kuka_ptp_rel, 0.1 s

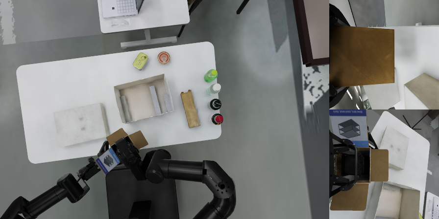R joints -96 -49 116 -130 -131 14 -45, 365 -34 238, 35 39 -85, 45 -87 -21, 52. L joints -22 52 -65 -121 -157 -18 1, 368 -1 146, 48 -76 -43, 88 38 30, 104. Camera 470 -233 1366, 6 -2 -100, -11 -99 1

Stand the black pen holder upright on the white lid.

R: PTP_REL {A1 -0.33, A2 -1.72, A3 -2.29, A4 -1.15, A5 -2.05, A6 2.04, A7 -1.74}
R: GRIP(61.6)
L: GRIP(63.2)
